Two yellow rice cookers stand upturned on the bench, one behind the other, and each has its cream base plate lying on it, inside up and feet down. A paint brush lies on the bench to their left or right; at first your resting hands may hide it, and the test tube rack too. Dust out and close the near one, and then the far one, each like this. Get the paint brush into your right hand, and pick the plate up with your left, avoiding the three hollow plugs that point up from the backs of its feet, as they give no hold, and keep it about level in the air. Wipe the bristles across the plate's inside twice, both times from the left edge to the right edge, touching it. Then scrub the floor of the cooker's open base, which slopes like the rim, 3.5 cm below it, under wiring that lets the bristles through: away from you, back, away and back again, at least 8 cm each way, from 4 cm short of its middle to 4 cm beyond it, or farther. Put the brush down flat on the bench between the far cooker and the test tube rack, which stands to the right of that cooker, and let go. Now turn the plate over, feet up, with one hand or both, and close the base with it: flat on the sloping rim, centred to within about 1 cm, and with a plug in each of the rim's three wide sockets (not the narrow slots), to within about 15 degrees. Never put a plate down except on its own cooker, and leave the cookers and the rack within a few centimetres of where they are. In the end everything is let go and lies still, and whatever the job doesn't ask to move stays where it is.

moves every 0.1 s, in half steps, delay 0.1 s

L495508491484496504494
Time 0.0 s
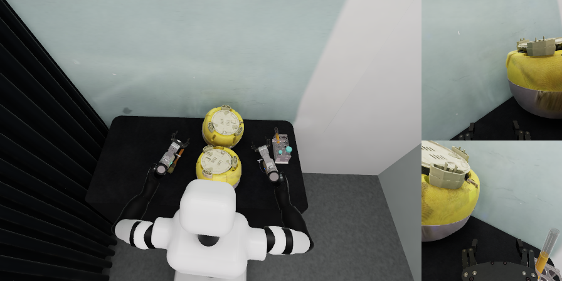C558 R570805444479506598590462521072e597785302 L462805452542504591584537459072e404788318

L490516481470494506494
L486520466453490508484
L480532456439488512487
L479528448431488515479
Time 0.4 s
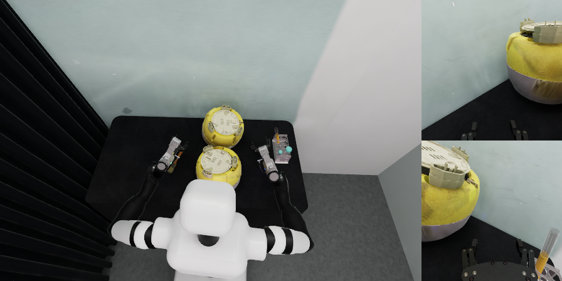C558 R570805444479506598590462521072e597785302 L459811447535532588585529455060e402786318

L475526449427486515485
L478518452425484516490
L482516456425484516500
L485512462431484513500
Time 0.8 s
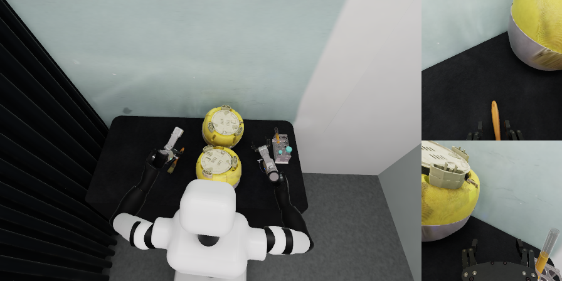C558 R570805444479506598590462521072e597785302 L455820435522576561587512453041e402782327

L459528451420482522500e454300643
L443530447419480526500e473290636
L427524449421478528500e496290626
L413510469441478528500e499332591
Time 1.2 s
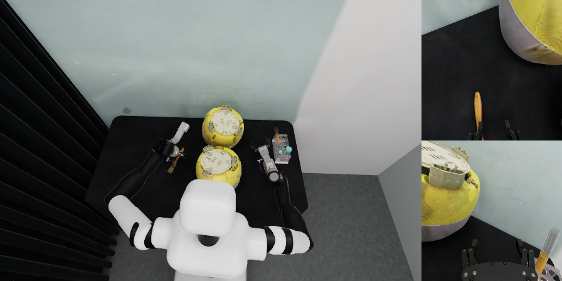C558 R570805444479506598590462521072e597785302 L461823430521590539587501451041e399768342

L412494491465480523500e501382554
L433484511488486516500e497436523
L475488509499496506500
hold
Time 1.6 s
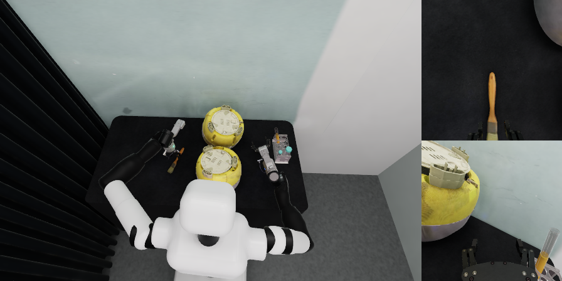C558 R570805444479506598590462521072e597785302 L450825426507598516592500460041e399747353

hold
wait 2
L501518504
L501534508
L503556506
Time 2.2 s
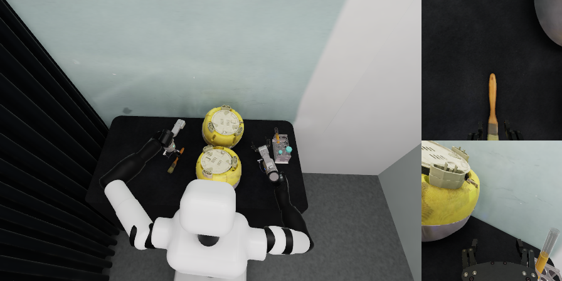C558 R570805444479506598590462521072e597785302 L450826427507598516591501460041e400747354

L505566507e518502512
L504556501e514490512
L496534502
L499514504502502500494
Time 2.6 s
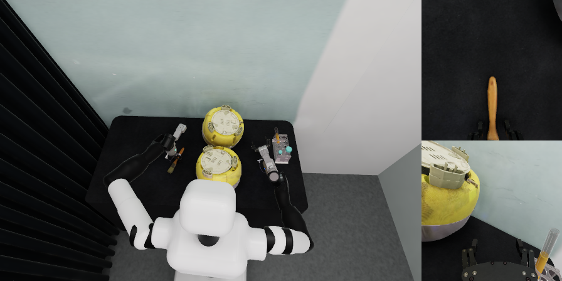C558 R570805444479506598590462521072e597785302 L450837428507599516592500460041e403748355

L500508502500502500494
L496508499500500502462e503482508
L498510496500500502464e503476508
L495508495498500502477
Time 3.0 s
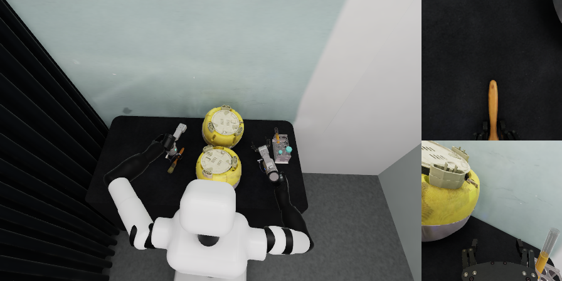C558 R570805444479506598590462521072e597785302 L451838429508598517591500460024e404747356

L495506495498500500486
L495494495498500500486
L495482495498500500486e496474502
L498464498e492462503
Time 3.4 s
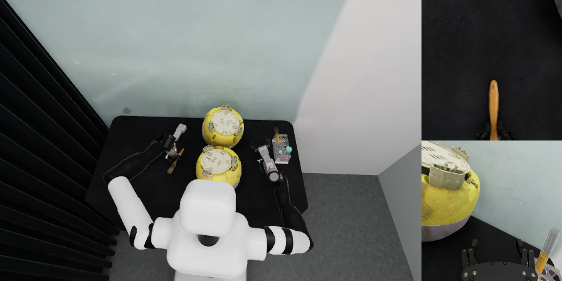C558 R570805444479506598590462521072e597785302 L451838428508598516591499460015e403745357

L499446504
L499452504
L500464502
L500480502
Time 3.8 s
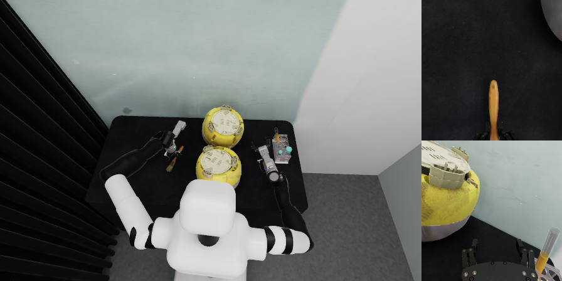C558 R570805444479506598590462521072e597785302 L450829428507599515591500460015e402739357

L500492502e500484502
Le500486502
hold
L504498499
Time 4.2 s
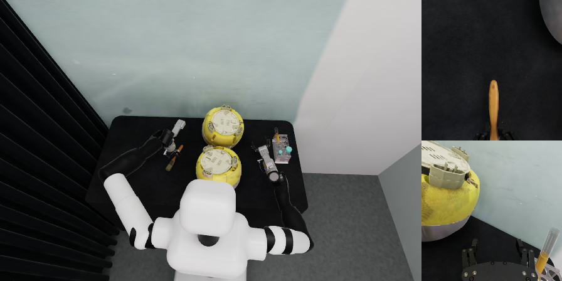C558 R570805444479506598590462521072e597785302 L450828429507599516592500460015e401736357

L504498499
L504498499
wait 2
R485480494510492487500 L512478497507508493490
R470462486521486471500 L519456494512514484490
R449436476533478456494 L527424489521520471490
R432418470541470444494 L532402486526526464490
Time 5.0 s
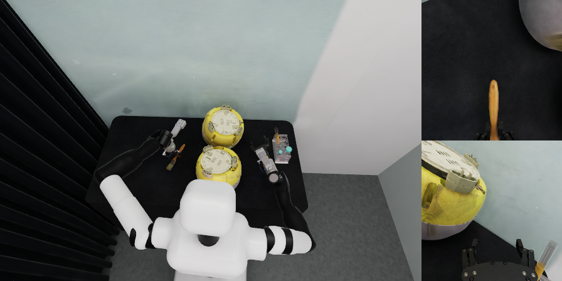C558 R565800442473499596582447523071e599783302 L453822427516596521588495453015e397735353

R423404467550466435491 L536386481527532460490e430470428
R421398466556466430494 L540378481529534456490e438476427
R417394462558468430492 L538376479531534456490
R417394462560468432494 L538376479529534456490
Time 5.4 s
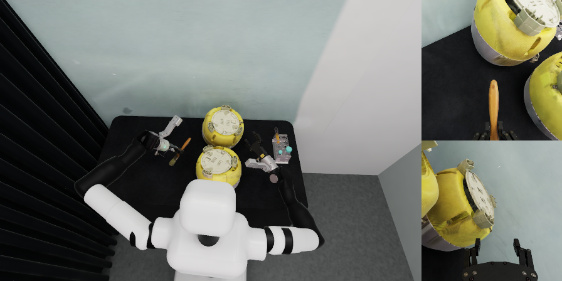C558 R550782435447485583542410511061e606777304 L462799424550581530570483431015e384731340

R417392462562468434492 L538376479529534456490
R419392464564470435494 L538376481529534456490
R417390462567468439491 L538378479527536458490
R415390462569468441494 L536378481527536458490
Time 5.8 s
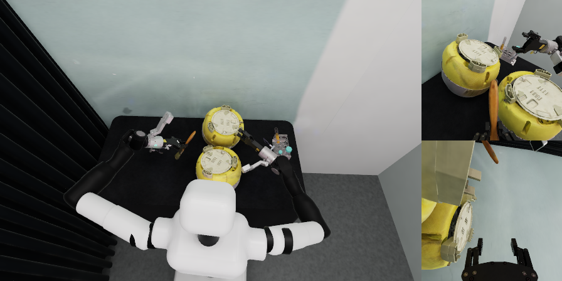C558 R532762427422485561496404471052e610769311 L472774418580554526543479412015e379730332

R415390464571468443495 L534378484527536456490
R415388462572466445500 L538380483525536457490
R413388463572464449500 L538392483523536461490
R413388463575462452500 L536400483522534465490e530520545
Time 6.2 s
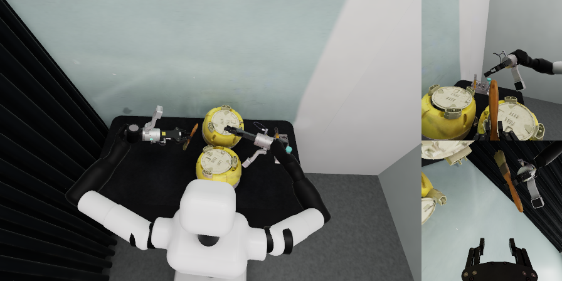C558 R515742419406498535474438426046e609760325 L480748414597522509512489401015e381730335

R417398468569462457500 L527422489517526474490e527520541
R424404469563462460500 L521440491513520478490
R439424478551470469500 L510472497507510489490
R454438484539476477500 L504492501
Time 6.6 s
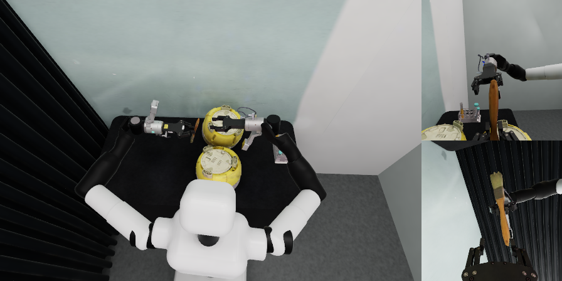C558 R499724412402516512486487402046e604745341 L485734411600504493493500400015e385733342

R477470493519488488500
R492486499506498497500
hold
hold
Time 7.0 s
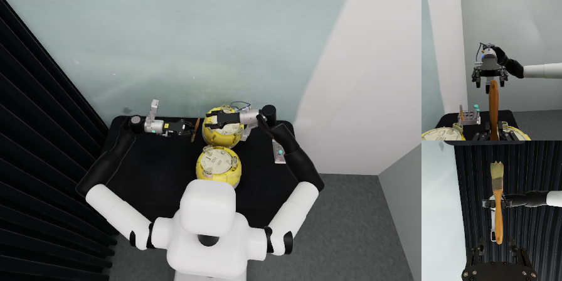C558 R495718410403522507493500400046e600737347 L485733411600504493493500400015e386733342

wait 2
R487506496
R473510493
R461512491
R455514494502500502500
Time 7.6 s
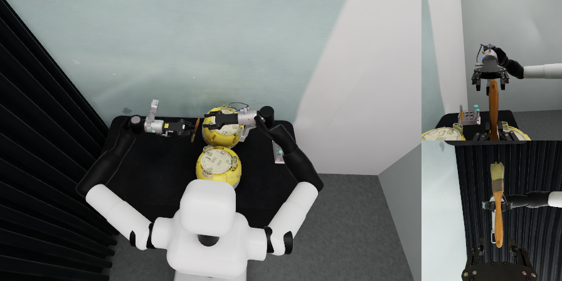C558 R492719410403522508492500400046e599738347 L485733411600504493493500400015e386733342

R463510497
R471508496
R484502498500498500460
R492502499500498500460
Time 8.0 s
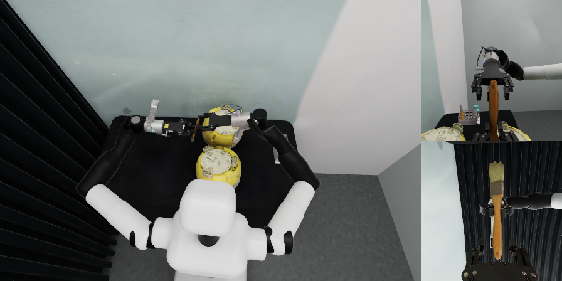C558 R486721410403522508492501400040e597740349 L485733411600504493493500400015e386733342

R498500500500500500467
R500500500500500500483
R500498502500500500483
R500498500500500500483
L500500500500500500516
L500500500500500500516
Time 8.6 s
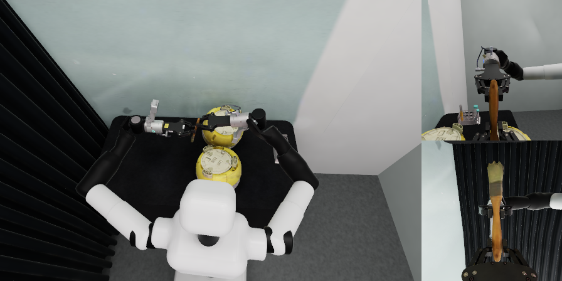C558 R485721409403522508492501400018e596740349 L485733411600504492492500400016e386733342

L480500501500500500514
L460498503
L446502505512496502500
L446504503523492505500
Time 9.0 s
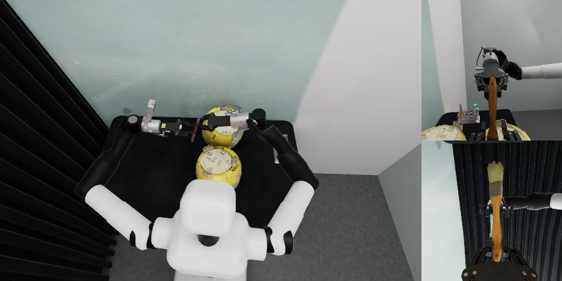C558 R485721409403522508492501400018e596740349 L482733411600504492492500400030e385733341

L459538477547492506495
L476570453569492507495
L484598436573496507494
L485606429571500507500
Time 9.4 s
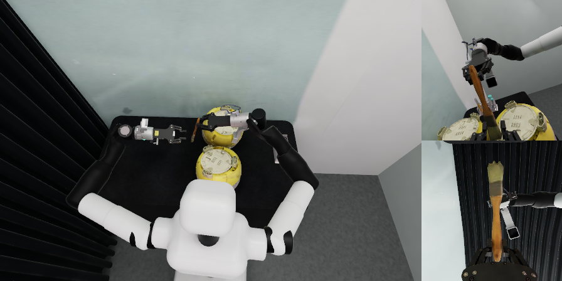C558 R485721409403522508492501400018e596740349 L474740408600509501498534406026e379733332

L491612429569502507500
L495612428569502507500
L508606434570500511500
L517600441574498513500
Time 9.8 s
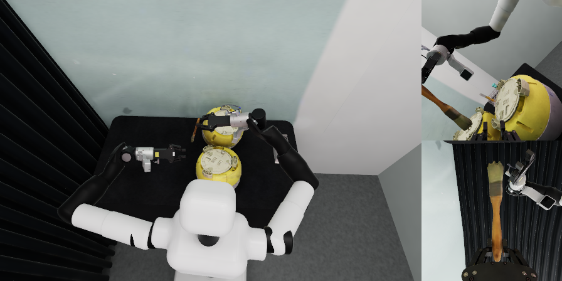C558 R485721409403522508492501400018e596740349 L472761396599513508494578437024e374735320

L543578458566496514500
L563560470558496515500e499512494
L566532480535500508500
L553510487508502499500
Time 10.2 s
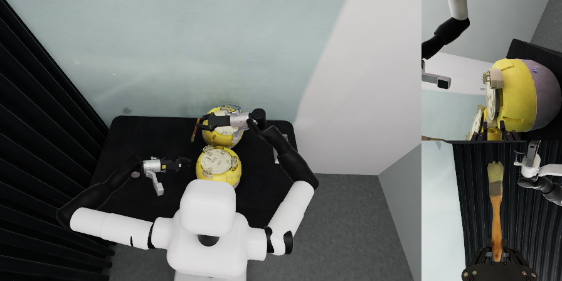C558 R485721409403522508492501400018e596740349 L479777391596519519486596475023e373736317

L524504501
L510500497
hold
hold
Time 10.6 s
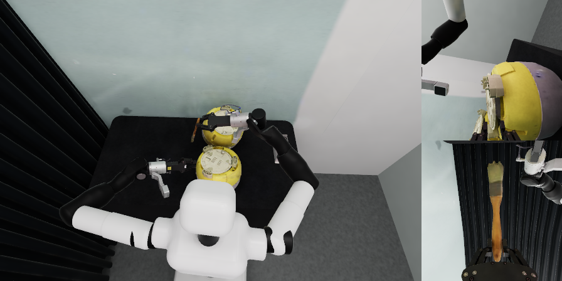C558 R485721409403522508492501400018e596740349 L484778390596518519486596477023e374738319

L508502501
L514506502
L525508505
L527510507
L529508504
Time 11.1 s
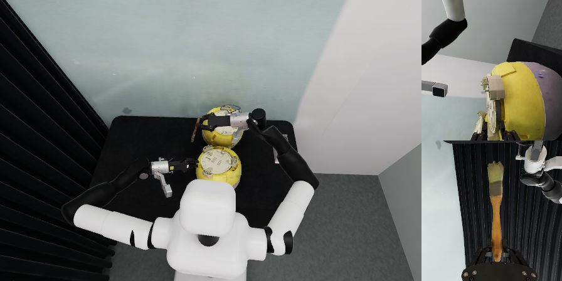C558 R485721409403522508492501400018e596740349 L487779391596518519487596477023e375740321

L529506504
L527504503
L523504503
L514504502
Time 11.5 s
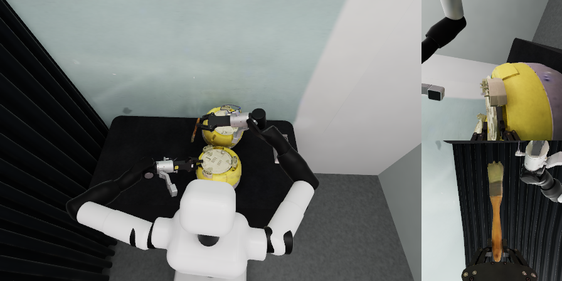C558 R485721409403522508492501400018e596740349 L492780392596518519486596477023e376742325

L506502501
L500502500498502500477
L500500500498502498477
L502496502499500496488
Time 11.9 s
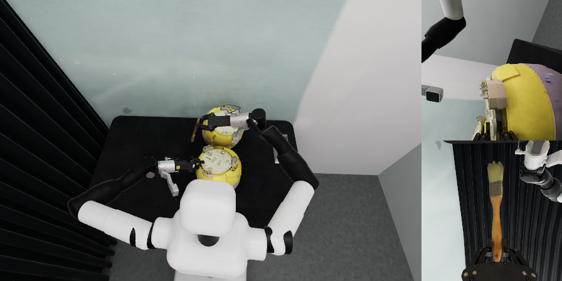C558 R485721409403522508492501400018e596740349 L494780392597518518487596477009e377742326

L502494502
L505482505505498493500
L505468509509498491500
L503456510511500493497
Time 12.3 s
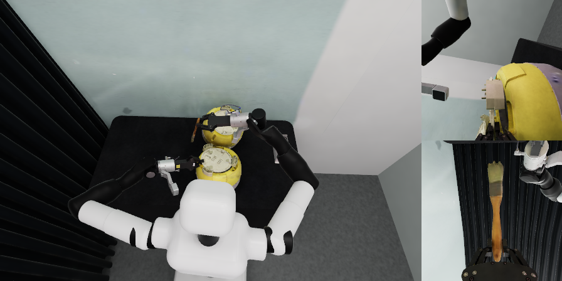C558 R485721409403522508492501400018e596740349 L494777393597514520491597479004e377742326

L503442510515500492497
L501458506511500495497
L500484502
hold
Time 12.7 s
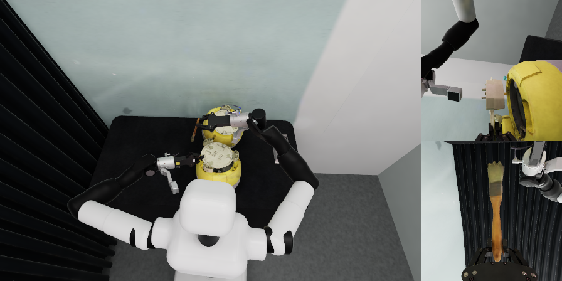C558 R485721409403522508492501400018e596740349 L495770395598508520495599485004e377742326

hold
L483496506502494500497
L467494510504488499497
L442496517506480497497
L426496521508476497497
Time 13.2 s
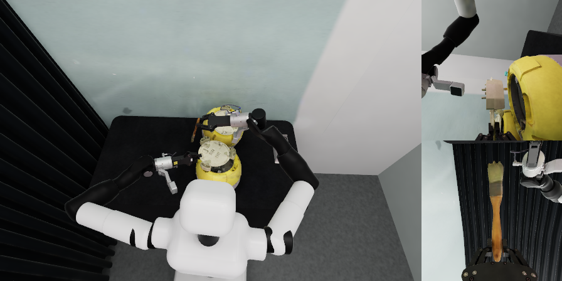C558 R485721409403522508492501400018e596740349 L490768397596507527496599488004e375740322

R480498504503508506490 L413498527508472497497
R461498507503516512490 L407498528510468497497
R432498501506522519490 L405500526510468497497
R414496503509528525490 L406500524508468499497
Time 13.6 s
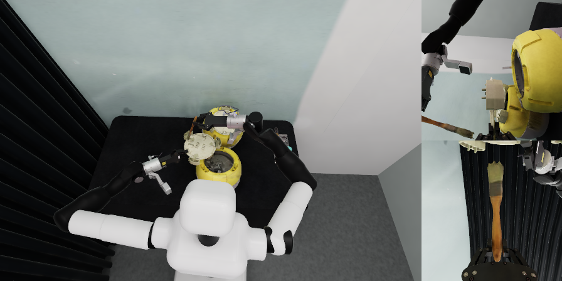C558 R480720412403516518482503402018e594744349 L473767403589501546501600495004e372735312

R407498498509528527490 L410500525508470499497
R411498497507526525490 L416498523508472497497
R435520494504512514490 L434502518506478497497
R454542490 L447502515504484499497
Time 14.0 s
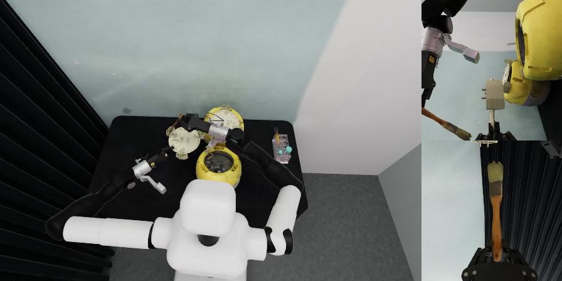C558 R464719414407498538462505408018e585756350 L456765408578496563504600502004e371730305

R474546501 L473502507502492500497
R478538503 L488502503
R488522502
R496510501
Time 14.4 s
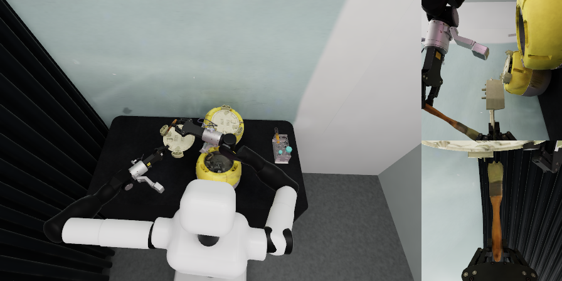C558 R458725413407497537463505407018e582759350 L451765409574495567504600504004e371729304

R500504502
hold
hold
hold
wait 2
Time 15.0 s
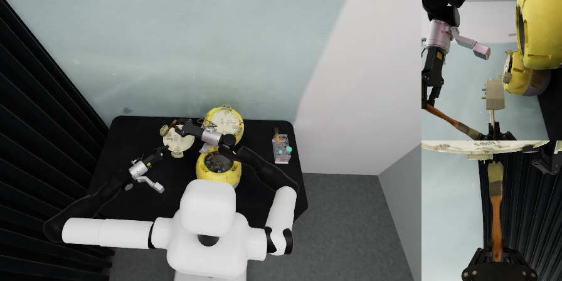C558 R458726413407497538462505407018e582760349 L451766409574495567504600504004e371729304

hold
R503518494502498500490
R504534487502496500490
R508536485
R508522487
R517512490
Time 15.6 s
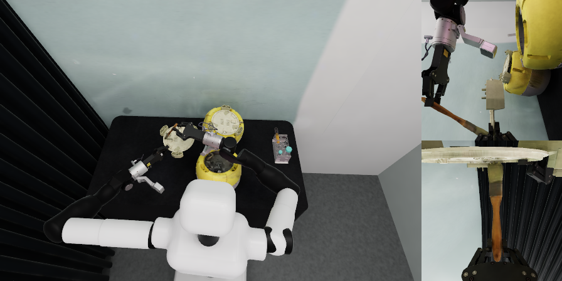C558 R459731412407496536464505407018e584761347 L451766409574495567504600503004e371729304

R528512494
R548508496
R564504498
R580502498
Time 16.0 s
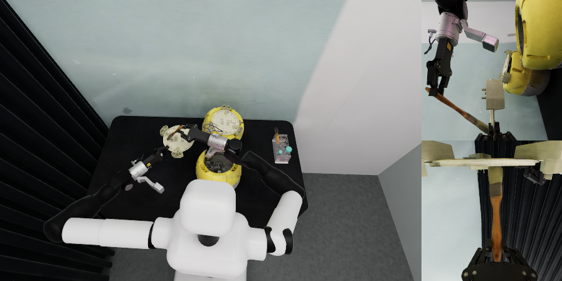C558 R466732410407496535464505407018e590762344 L451766409574495567504600503004e371729304

R586502495
R590502497
R588502495
R582502496
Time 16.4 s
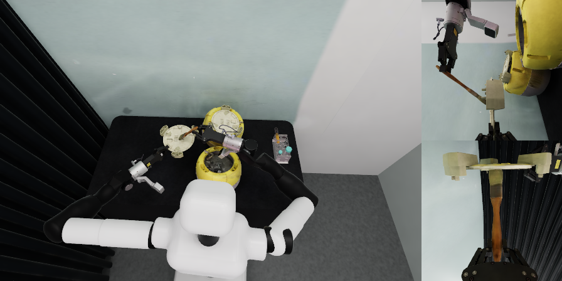C558 R483733409407497535464505407018e601760336 L451766409574495567504600503004e371729304

R574502497
R554500497
R538500497
R518500496
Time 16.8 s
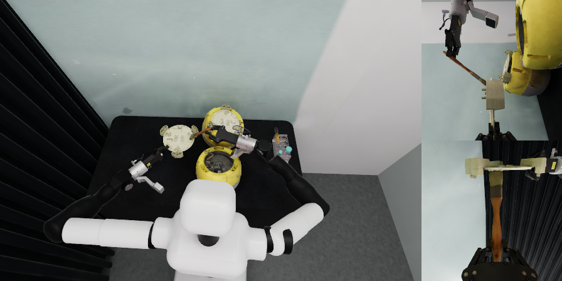C558 R496733409407497536464505407018e609757328 L451766409574495567504600503004e371729304

R508500499
R484470504
R467440510
R433440509
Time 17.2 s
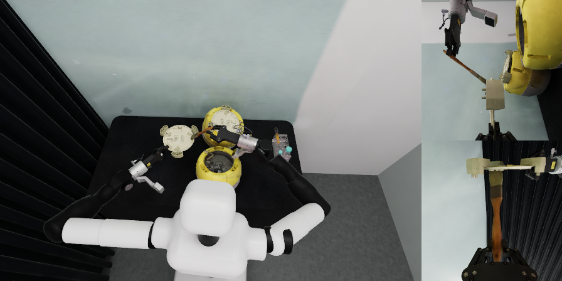C558 R495731409407498536464504407018e608757330 L451766409574495567504600503004e371729304

R408462508
R383488501
R377496501
R391506500497498488490
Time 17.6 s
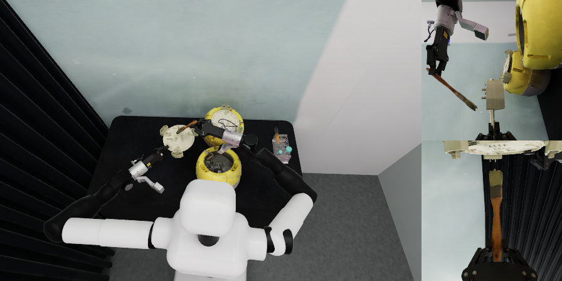C558 R480724412407497537463505407018e599757340 L451766409574495567504600503004e371729304

R411510499491500477490
R439502500493500479490
R455500498496500482490
R478502503498502488490
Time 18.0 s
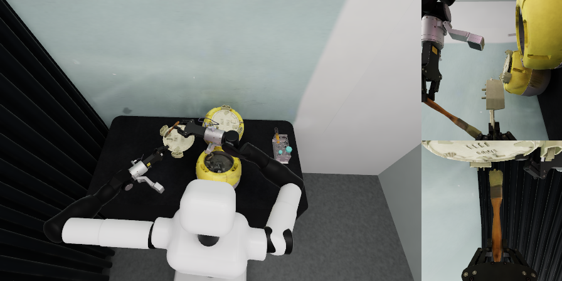C558 R460727412408511536464505407018e585753351 L451766409574495567504600503004e371729304

R492496499
hold
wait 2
R502516500500498500490
R504534499502496500490
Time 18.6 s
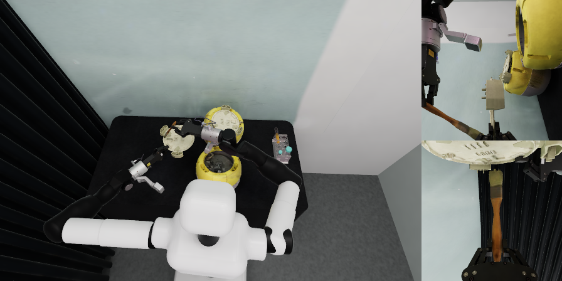C558 R458727411408514536464506407018e584751353 L451766409574495567504600503004e371729304

R508538497
R509528493
R517516492
R528514494
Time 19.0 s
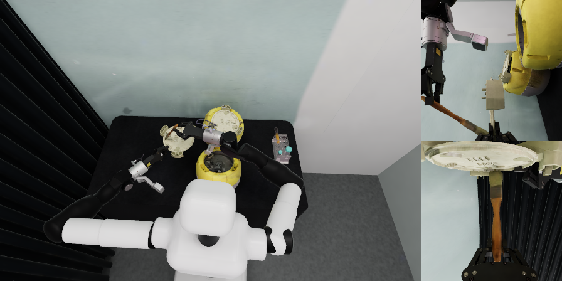C558 R460732411407513535465507407018e586752351 L451766409574495567504600503004e371729304

R548510496
R564506496
R578504496
R586504495
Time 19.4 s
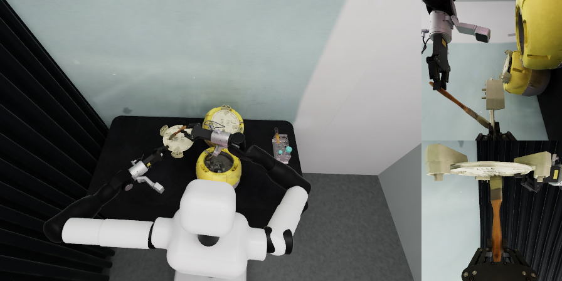C558 R470733410407514535466507406018e594752346 L451766409574495567504600503004e371729304

R588504495
R588502495
R580502496
R574502497
